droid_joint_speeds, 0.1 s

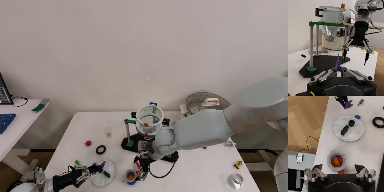R joints 38 72 -111 96 73 -10 -19, 381 51 91, -8 47 -88, 99 13 -2, 85. L joints 81 -36 -18 -88 -46 -20 53, 377 219 142, 47 -86 -20, -87 -49 9, 9. Camera 100 -9 833, 76 2 -65, 2 -100 -1

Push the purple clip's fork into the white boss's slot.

[-0.09, -0.07, 0.10, -0.09, -0.51, 0.19, -0.23, 0.04, -0.56, -0.10, 0.27, 0.25, 0.31, -0.17, 0.51, 1.00]
